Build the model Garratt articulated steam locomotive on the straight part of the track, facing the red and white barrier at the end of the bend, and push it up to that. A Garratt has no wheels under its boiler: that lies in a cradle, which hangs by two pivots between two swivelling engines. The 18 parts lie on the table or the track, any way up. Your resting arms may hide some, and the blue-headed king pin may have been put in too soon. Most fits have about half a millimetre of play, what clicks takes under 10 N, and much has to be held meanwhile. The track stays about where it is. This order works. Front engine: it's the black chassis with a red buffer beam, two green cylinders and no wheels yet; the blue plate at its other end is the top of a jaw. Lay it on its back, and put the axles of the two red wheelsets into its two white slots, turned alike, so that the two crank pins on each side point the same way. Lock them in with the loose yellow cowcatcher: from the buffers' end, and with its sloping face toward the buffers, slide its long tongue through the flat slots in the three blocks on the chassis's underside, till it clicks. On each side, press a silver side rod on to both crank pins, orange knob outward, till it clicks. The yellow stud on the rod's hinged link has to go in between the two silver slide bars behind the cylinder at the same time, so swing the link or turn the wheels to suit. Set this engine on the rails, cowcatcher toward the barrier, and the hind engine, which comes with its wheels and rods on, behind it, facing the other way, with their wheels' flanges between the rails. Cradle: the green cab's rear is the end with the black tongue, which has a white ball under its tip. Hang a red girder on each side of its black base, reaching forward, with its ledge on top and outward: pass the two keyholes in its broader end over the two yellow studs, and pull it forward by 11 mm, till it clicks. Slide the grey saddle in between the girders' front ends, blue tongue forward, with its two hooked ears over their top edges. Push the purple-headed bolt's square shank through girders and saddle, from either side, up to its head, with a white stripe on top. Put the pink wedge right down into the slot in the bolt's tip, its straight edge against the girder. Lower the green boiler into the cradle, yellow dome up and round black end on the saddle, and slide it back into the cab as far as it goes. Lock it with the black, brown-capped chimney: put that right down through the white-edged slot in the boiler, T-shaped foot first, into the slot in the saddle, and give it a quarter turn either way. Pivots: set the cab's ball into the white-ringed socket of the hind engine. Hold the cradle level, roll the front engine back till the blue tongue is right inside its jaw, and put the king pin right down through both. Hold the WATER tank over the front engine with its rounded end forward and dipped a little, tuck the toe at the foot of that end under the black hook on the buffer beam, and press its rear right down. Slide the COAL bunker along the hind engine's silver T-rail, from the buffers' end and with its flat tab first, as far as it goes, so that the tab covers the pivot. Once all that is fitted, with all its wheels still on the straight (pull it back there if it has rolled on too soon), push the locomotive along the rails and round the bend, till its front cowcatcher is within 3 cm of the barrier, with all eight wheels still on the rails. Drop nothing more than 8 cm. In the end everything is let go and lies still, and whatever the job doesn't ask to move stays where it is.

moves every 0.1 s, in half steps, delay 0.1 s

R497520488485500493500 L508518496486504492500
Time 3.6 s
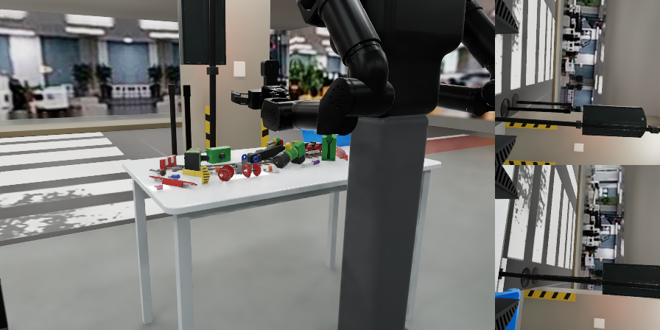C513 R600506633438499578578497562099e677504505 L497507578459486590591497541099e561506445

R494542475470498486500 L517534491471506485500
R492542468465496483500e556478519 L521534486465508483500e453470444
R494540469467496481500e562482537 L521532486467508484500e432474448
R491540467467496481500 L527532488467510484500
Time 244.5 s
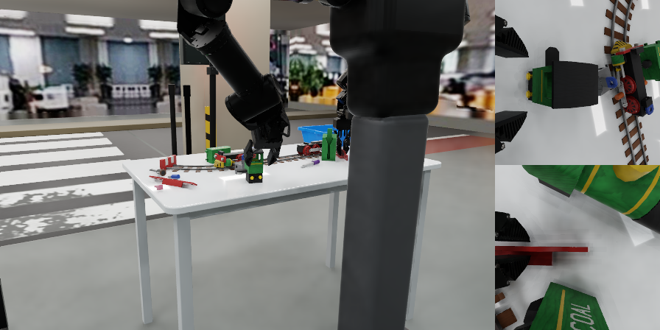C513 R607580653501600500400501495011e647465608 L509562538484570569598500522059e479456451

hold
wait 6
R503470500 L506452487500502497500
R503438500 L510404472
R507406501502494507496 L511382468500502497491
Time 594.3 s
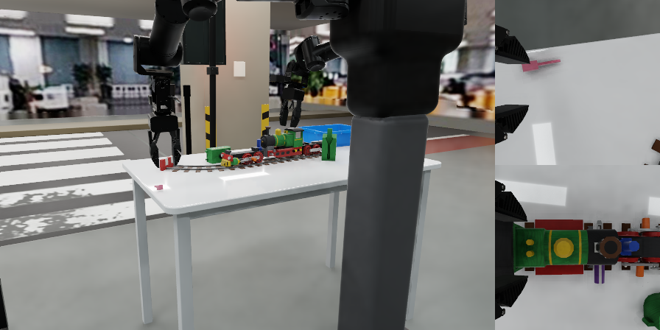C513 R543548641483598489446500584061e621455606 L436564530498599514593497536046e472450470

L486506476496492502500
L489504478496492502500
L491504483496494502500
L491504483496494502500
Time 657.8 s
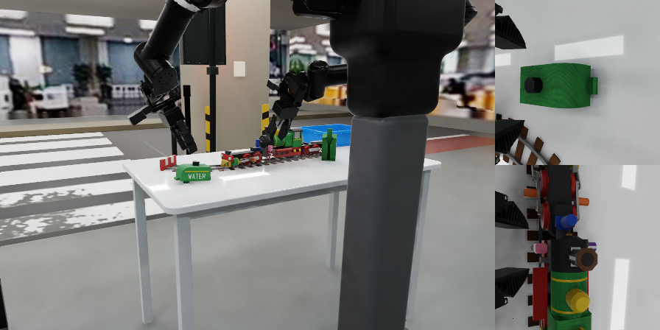C513 R527556613475587542585499553046e627483596 L452561554536591519454500589076e474444505

L518538507499500502500
L512530507
L511528506
L507524503
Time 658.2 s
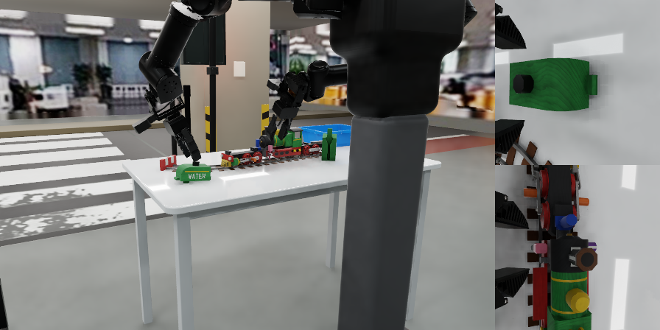C513 R527556613475587542585499553046e627483596 L456568555536592518454500589076e475448507

L505518504
L506516505
L509516505
L505510504
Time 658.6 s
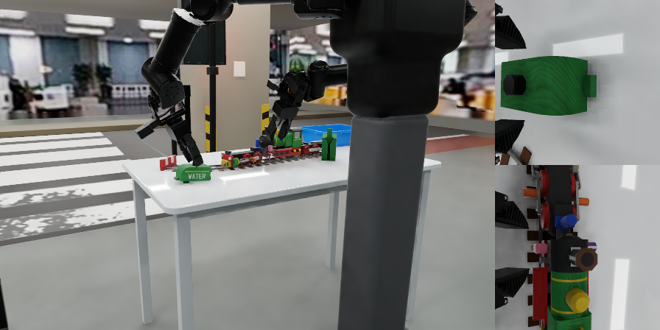C513 R527556613475587542585499553046e627483596 L457571556536592518454500589076e476450509

L503510502
L503512505
L505514504
L503512502
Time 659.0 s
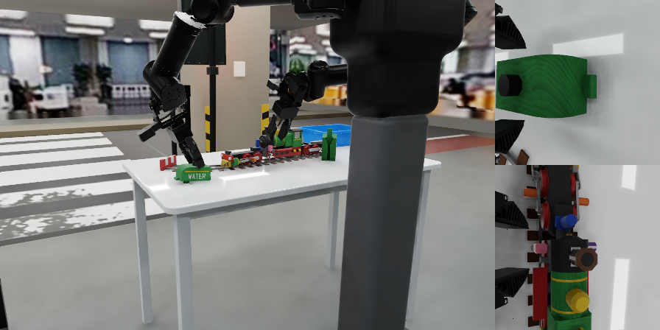C513 R527556613475587542585499553046e627483596 L458573556536592518454500589076e476452509

L502506501
hold
L499500504
L500500503
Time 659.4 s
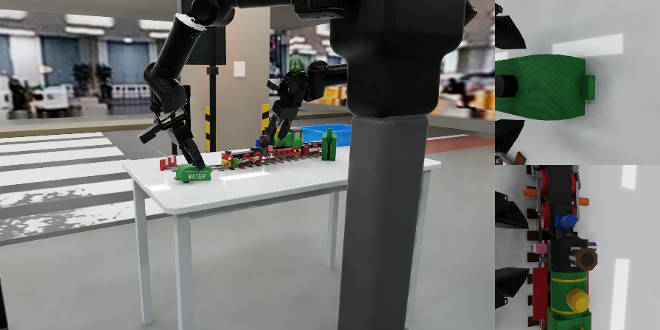C513 R527556613475587542585499553046e627483596 L458574556535592518453500589076e476453509

hold
L502500501500500500460
L500500503500500500460
L499500502500500500460
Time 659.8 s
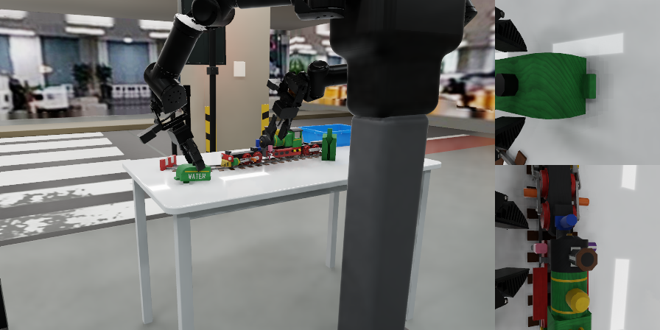C513 R527556613475587542585499553046e627483596 L458574556536592518454500589064e477453510

L500500500500500500460
L500500500500500500460
L500500500500500500460
hold
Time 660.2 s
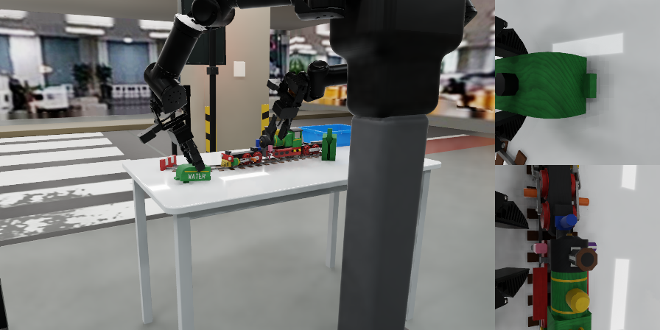C513 R527556613475587542585499553046e627483596 L458574556536592518454500589058e476453510

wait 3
R509478505497484498516 L502470501
R518456507495468493516 L503438502
R518440519498462493518 L513414528504498498490
R514440514498462493511 L528410545504498495490
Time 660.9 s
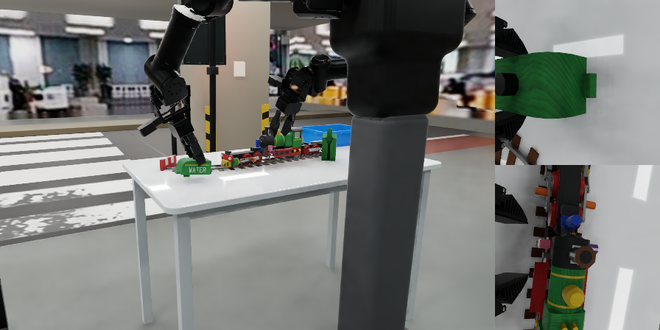C513 R531550613472590534573497569061e630476601 L459565558536592518453501588058e476443509

R515450517498462493506 L542408559506498492490
R512458520497462495500 L546408567506496492490
R514474527498464496500 L555432575505496491490
R515482532498462496500 L562454586507498491490
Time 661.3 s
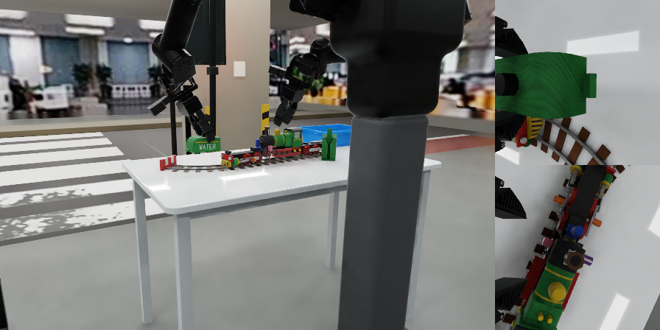C513 R533541616466592522550497587066e632464606 L468548571540589523450500587058e477432511

R515492532498462496500e496444515 L570480592507498488490
R511494537500464497500e496448512 L573492597507496488490
R514500537500462497500 L575504596507496488490
R514500534500462497500 L572506596507496488490
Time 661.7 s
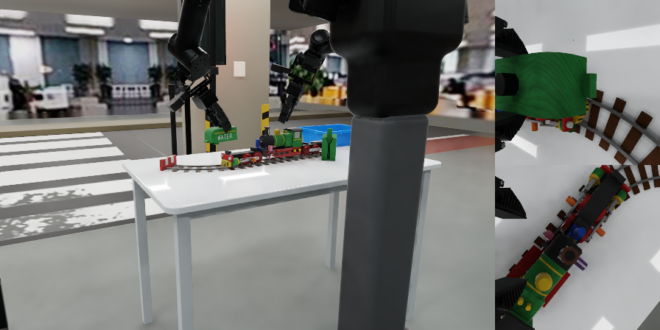C513 R535540622463592510522499597066e632455609 L483545591547583529448500585058e481433519

R512498533500462500500 L569522593506496489490
R512500530500462503500 L567536589506496489490
R512506530500464503500 L552536567505498491490
R511510524500462503500 L535528546502498494490
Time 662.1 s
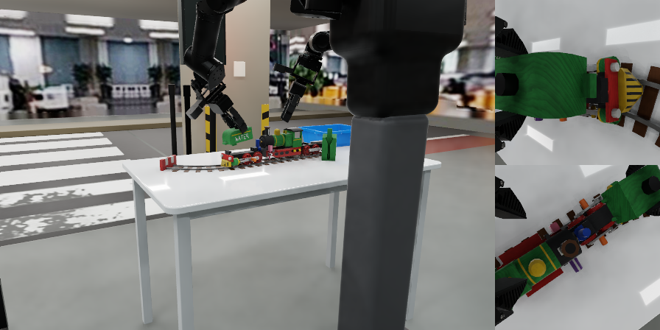C513 R537540627460592500497499600066e633450610 L495550607552579533446501584058e485441528

R507516526502462504500 L516516528
R504524527501464506500 L510508516
R500534523501464506500 L502504507
R495542522499462507500
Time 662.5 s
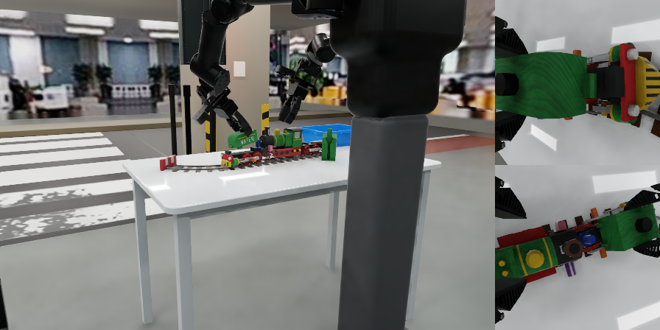C513 R537543632458590489469497595066e633450610 L499553612553578534445501584058e488446531

R496542517498468506500
R501540518501474506500
R498526512502482504500
R499520507500490500500
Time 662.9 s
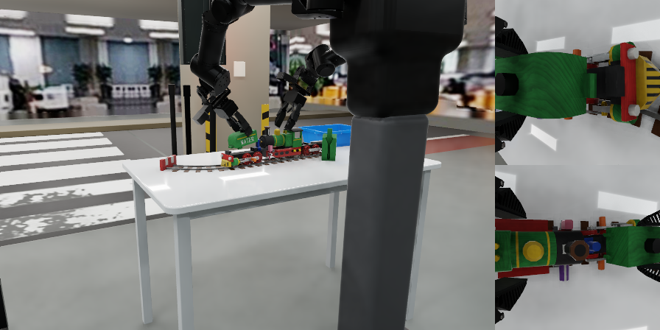C513 R536550635457588479448495585066e629456608 L499553612553578534445501584058e488446531

R498510503
R500506500
R503504500
R501502498
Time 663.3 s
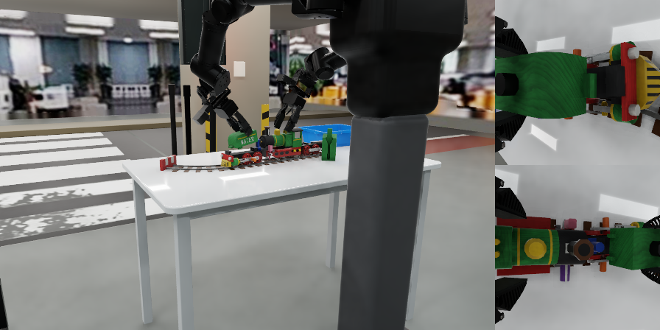C513 R535551636457588478446495584066e626458607 L499553612553577534445501584058e488447531

R502502497
R502504497
R501502498
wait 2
R491522495498500499500
R482538491494502498500
R484536488494502498500
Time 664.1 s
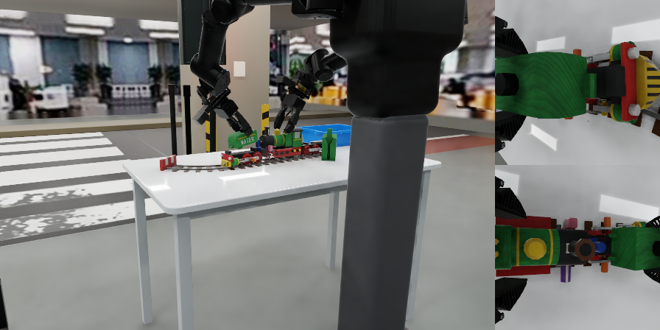C513 R534554636458588477445496584066e625460606 L499553612553577534445501584058e488447531

R487526494
R487520497
R488520493
R493514497498500499500
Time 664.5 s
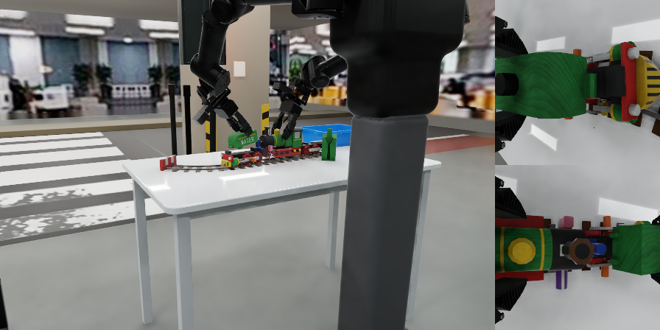C513 R532560634459588475446498584066e618465602 L499553612553577534445501584058e488447531

R493512497
R490510497
R493512497
R491510498
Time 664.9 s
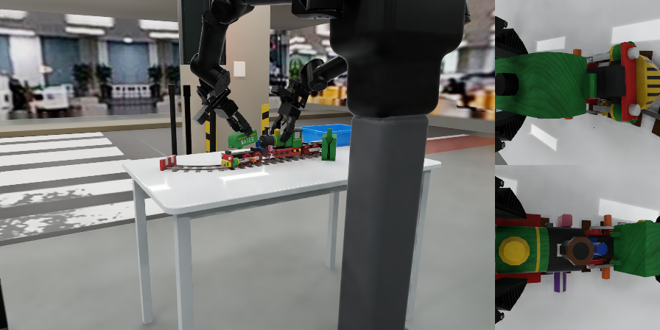C513 R531563633459588475446499584066e615468599 L499553612553577534445501584058e488447531

R494508498
R496504499
R497500500500500500460
R496498499499500502460
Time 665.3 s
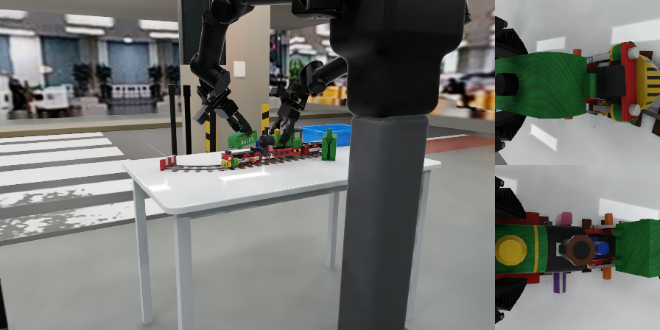C513 R530564633460588475446499584063e613469598 L499553612553577534445501584058e488447531

R497498498499500502460
R498500499500500500460
R498500499500500500460
R498500499500500500460
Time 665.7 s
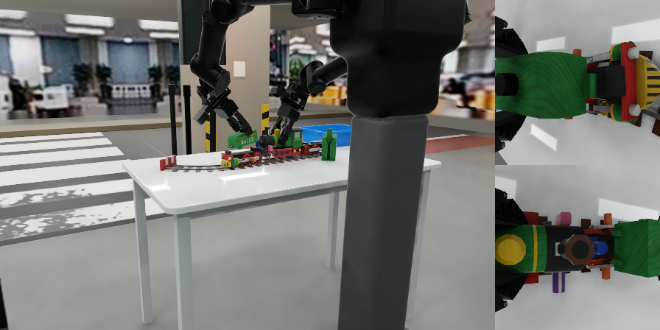C513 R530564633459588475446499584050e612470597 L499553612553577534445501584058e488447531

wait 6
L500504497500498500490
L500510497502496501490
L499514494500496503490
L499516492499496502490
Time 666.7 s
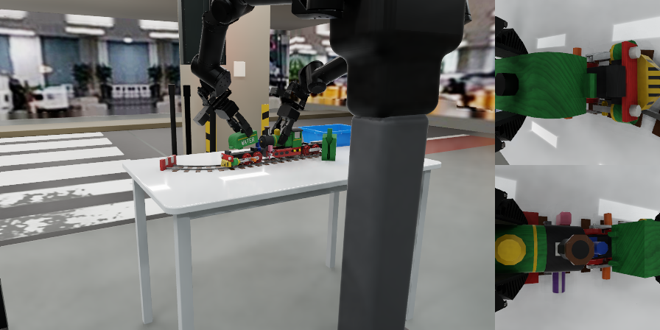C513 R530564633459588475446499584050e612470597 L499554612552577536444500583058e488447531

L499508494
L498504496
L497502498
L497502498
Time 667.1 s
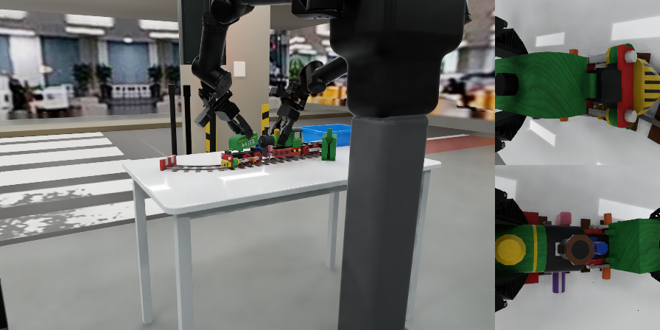C513 R530564633459588475446499584050e612470597 L500555612552578536443500582058e488447531

L496500499
L496500499
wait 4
L500504500
L498508499
L501510498
L503510500
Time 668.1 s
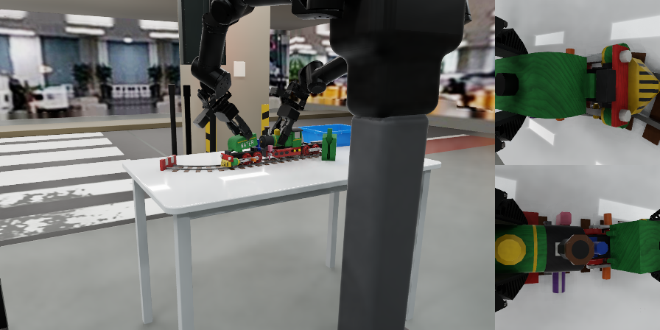C513 R530564633459588475446499584050e612470597 L499556611551578536442500582058e488447531

L503508500
L504508501
L503510502
L503510502
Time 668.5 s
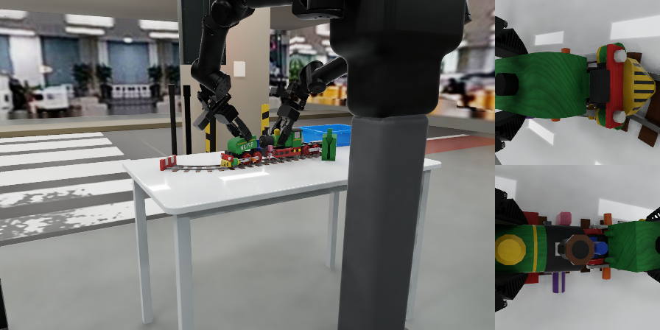C513 R530564633459588475446499584050e612470597 L498559611551578536442500582058e489449531

L504504501
L506502502
L506502502
L506502502
L504502501
L504500501
L504500501
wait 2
L500500497
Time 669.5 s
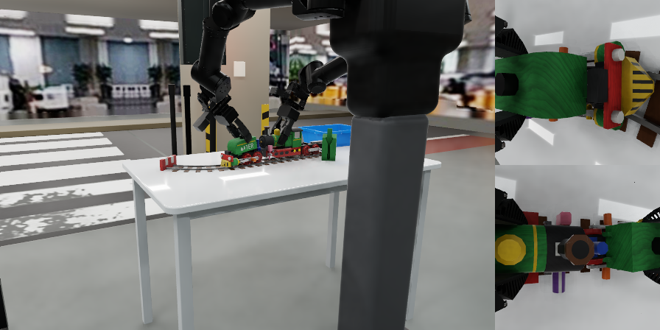C513 R530564633459588475446499584050e612470597 L499559611551578536442500582058e489450531

L497500495
L492502494
L491502493
L489502491498500503490
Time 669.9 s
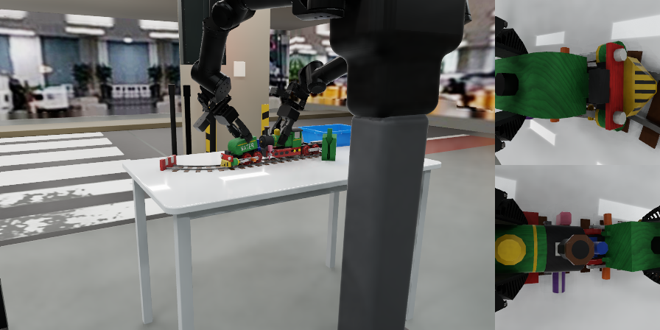C513 R530564633459588475446499584050e612470597 L499559611552578536443500582058e489450531

L489502491
L489502491
L488502493
L488504493498498503490
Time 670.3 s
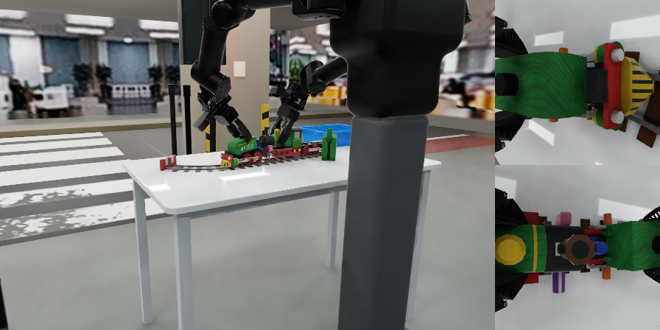C513 R530564633459588475446499584050e612470597 L498559611551578536443500582058e489450531

L489504494
L492502494
L494502495
L494502495
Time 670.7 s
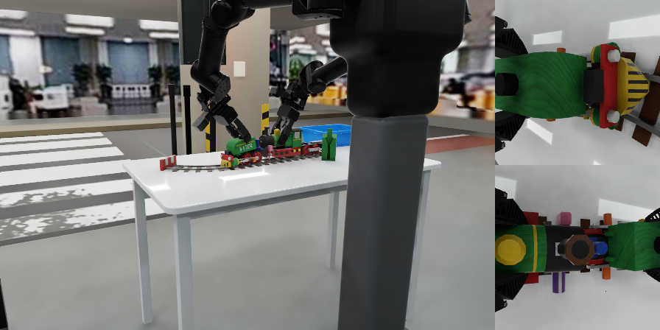C513 R530564633459588475446499584050e612470597 L498559610550579536442500582058e489450531

L494502495
L494502495
L495502496
L497502498
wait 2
L498504499498500503490
L500506500495500506490
L502506501494502508490
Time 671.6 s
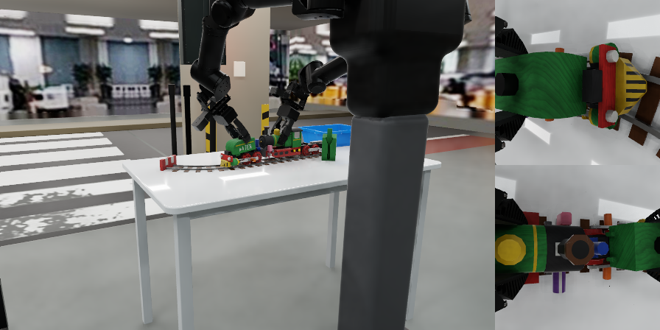C513 R529564633459588475446499584050e612470597 L497560610549580535442500581058e489449531

L504506501495502506490
L503508502495500506490
L505508504495500506490
L506506502496500505490
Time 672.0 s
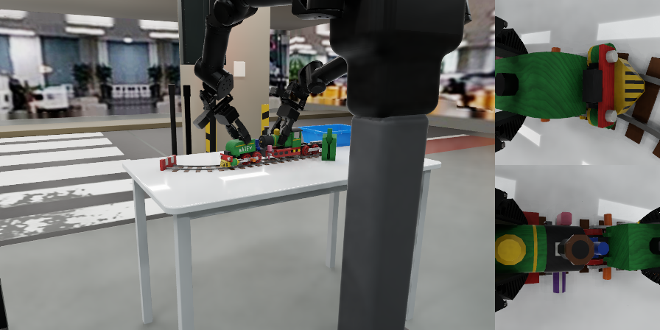C513 R529564632459588475446499584050e612470597 L497561610545584531442500582058e491447534

L506506502499500504490
L506506502499500504490
L506506502496500505490
L506506502
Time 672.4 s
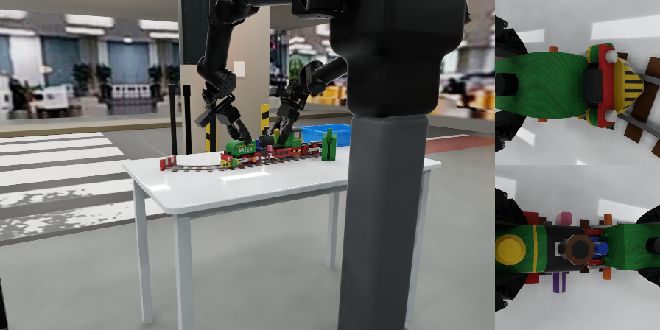C513 R529564633459588475446499584050e612470597 L498562611543585530442500582058e491447535

L504506501
L503506500
L503506500
L503506500
L504506501
L504506501
L503506500
L503506500
L503506500
L503506500
L503506500
L503506500
L503506500
L503506500
L503506500
L503506500
L503508500499500502490
L503510500
L503510500
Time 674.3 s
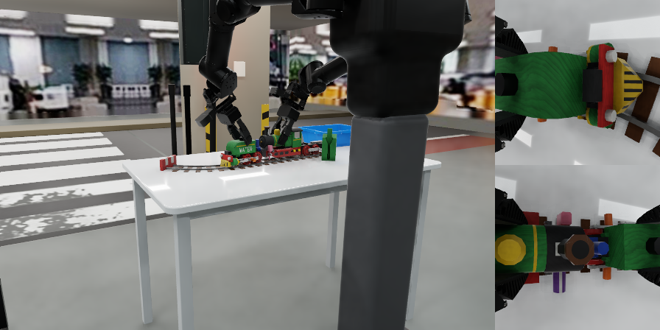C513 R530564633459588475446499584050e612470597 L498562611542586529443500582058e492446535

L503512500
L503512500
L503512500
L503512500
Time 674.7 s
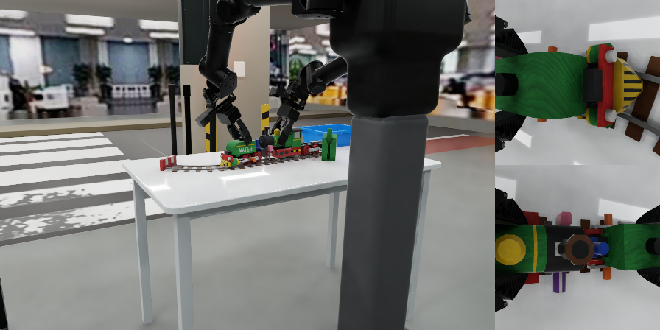C513 R530564633459588475446499584050e612470597 L498562611542586529443500582058e492446536

L503512500
L503512500
L503512500
L503512500
L503512500
L504512498
L504512498
L503510500
L503510500
L503512500
L503512500
L503512500
L503508500
L501504498
L500502500
L500500500501500498490
hold
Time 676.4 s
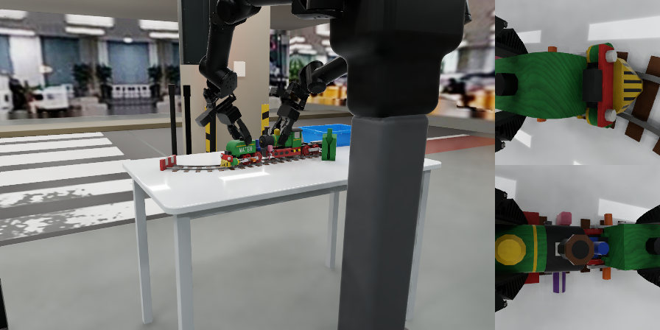C513 R530564633459588475446499584050e612470597 L498562611542586529443500582058e492446536

hold
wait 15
L502500501
L500498500
L500498500501500498514
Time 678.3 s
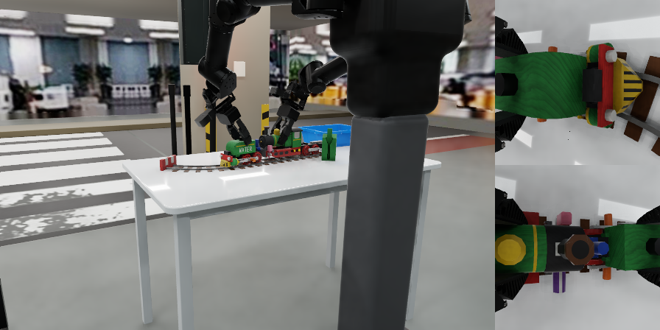C513 R529564633459588475446499584050e612470597 L497562611542586529443500582058e492447535

L500498500501500498510
L500500500500500500508
L503496505
L503496505
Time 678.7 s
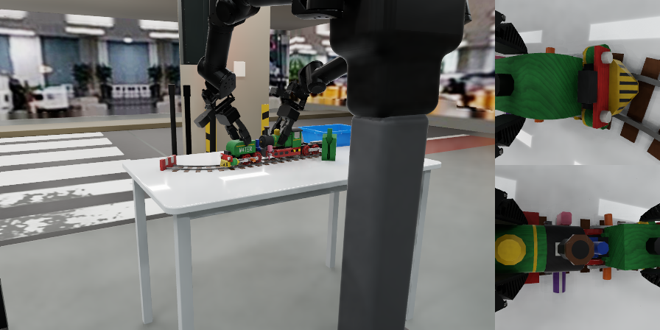C513 R530564633459588475446499584050e612470597 L497562610542586529443500582066e491446535

L502496504
L502496504
L494480498
L486466492
L477456487
L478456483
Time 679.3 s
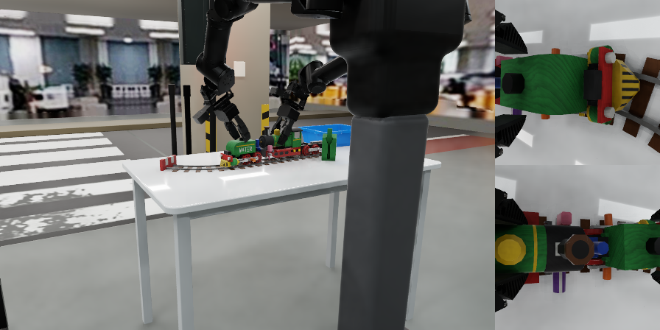C513 R530564633459588475446499584050e612470597 L495558609542586530443500582066e490443534

L480460487
L482466488
L489482491
L495494496
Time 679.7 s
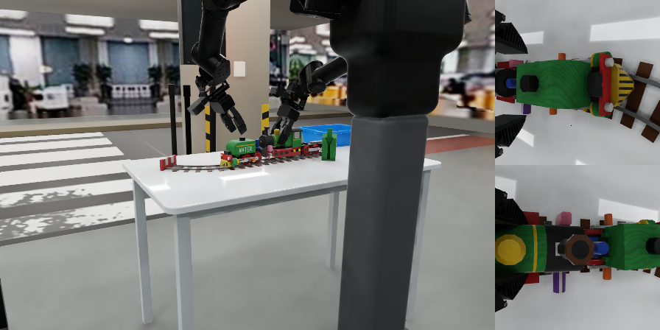C513 R530564633459588475446499584050e612470597 L492550607543585530443500582066e488437531

L501502496
hold
hold
hold
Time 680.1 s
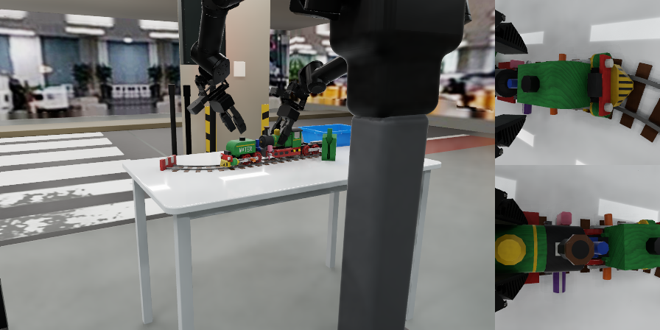C513 R530564633459588475446499584050e612470597 L492550607543586530443500582066e488436530

hold
R500500500500500500517
R500500500500500500517
R509480505500500500514
R518460509500500500507
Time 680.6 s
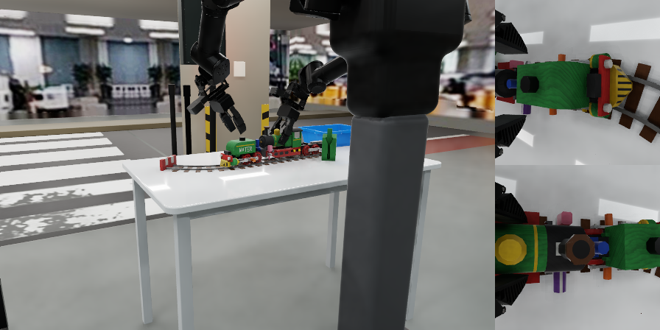C513 R531564632460588474446500584063e615468599 L492550607543586529443500582066e488436530

R522444515
R518442509
R520444511
R521444512
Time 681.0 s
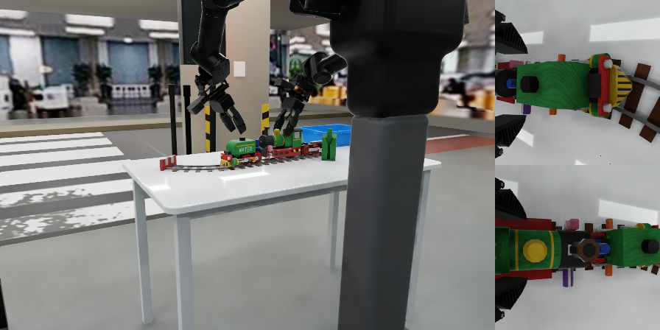C513 R535554636460588475446500584065e622461605 L492550607543586529443500582066e488436530

R511466506
R500486500
R498498493
R497498495
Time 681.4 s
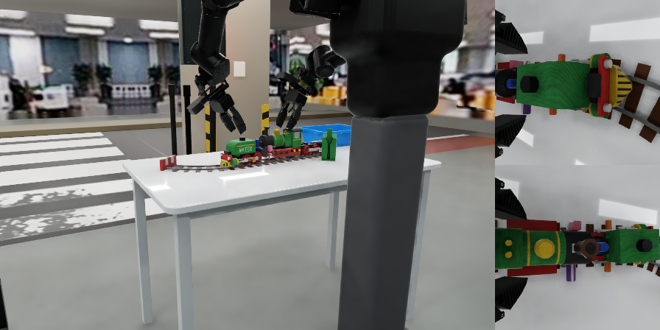C513 R538549637459588475446499584065e627457607 L492550607543586529443500582066e488436530

R497498498
hold
hold
hold
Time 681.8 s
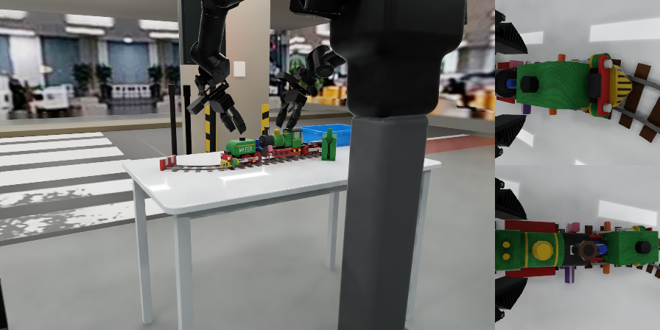C513 R537549637459588475446499584065e627456607 L492550607543586529443500582066e488436530

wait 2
R518466499501492498512
R537430499504484498512
R556442507507478498509
R566476501505472497500
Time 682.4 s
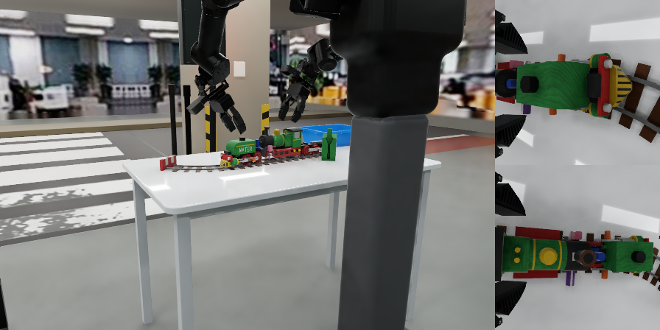C513 R542540637462589473440498580074e632451609 L492550607543586529443500582066e488436530

R567498497504474495500
R566498501505476497500
R570498502507472495500
R563502502504476495500
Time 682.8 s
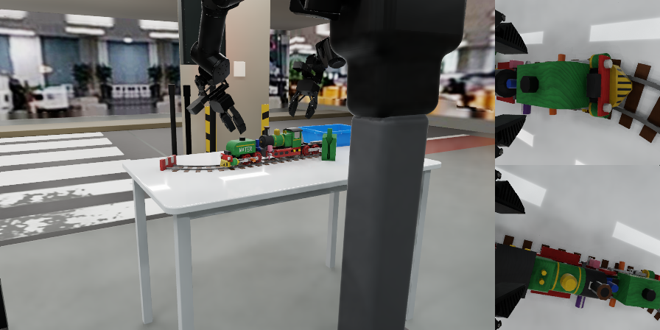C513 R556538637471591470425498566076e640447611 L492550607543586529443500582066e488436530

R561500500504476495500
R570502502505472497500
R563500504505476497500
R564502503504478495500
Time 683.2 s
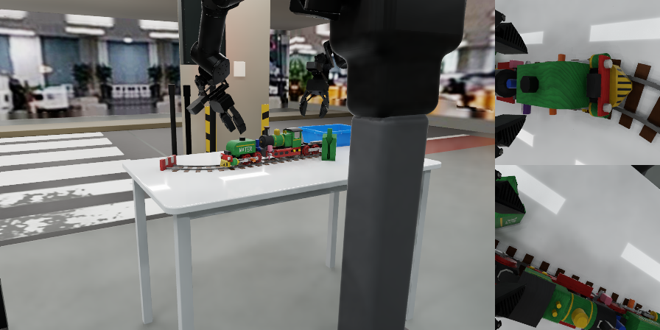C513 R569539637479593468414498550076e645446611 L492550607543586529443500582066e488436530

R566500501504474495500
R562504503502478497500
R547512505504484498500
R539518503504486498500
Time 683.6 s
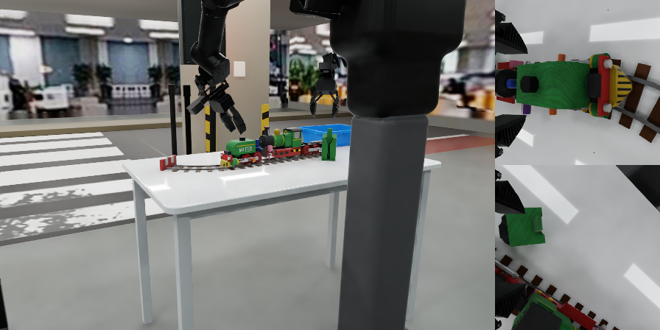C513 R581539637487594468406499535076e649446611 L492550607543586529443500582066e488436530

R530518501501488498500
R520514501500494500500
R514516501
R510518500500498500500
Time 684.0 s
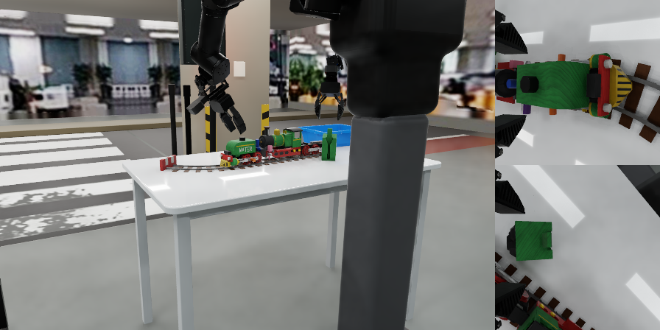C513 R586542638490594468404499528076e650447611 L492550607543586529443500582066e488436530

R510520500
R507518498500498497500
R507518498500496497500
R507518498
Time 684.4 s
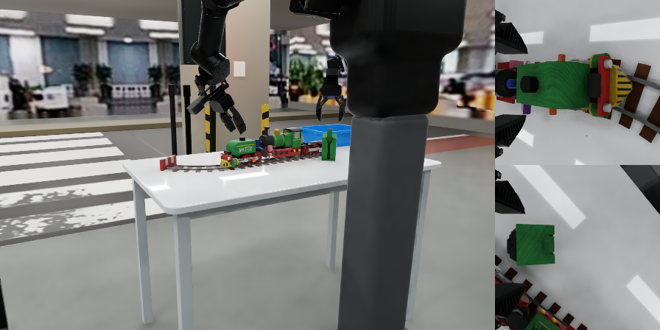C513 R588545638491594468404500527076e650449611 L492550607543586529443500582066e488436530

R508516499
R503510500
R501504498
hold
